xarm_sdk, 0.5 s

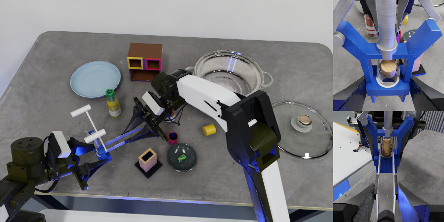R 258 84 130, -55 75 -36, 80 59 0, 27. L 203 159 117, 54 -73 -42, -80 -60 0, 46. Camera -78 -30 726, 58 2 -81, 5 -100 1
right.set_servo_cartesian([257.7, 84.1, 130.5, -179.7, -68.7, 126.2])
right.set_gripper_position(259)
left.set_servo_cartesian([203.3, 159.4, 117.0, 180.0, -65.0, -53.4])
left.set_gripper_position(443)

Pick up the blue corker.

right.set_servo_cartesian([254.8, 88.0, 131.1, -179.6, -68.7, 126.1])
right.set_gripper_position(0)
left.set_servo_cartesian([203.2, 159.3, 117.0, 179.8, -65.1, -53.3])
left.set_gripper_position(0)
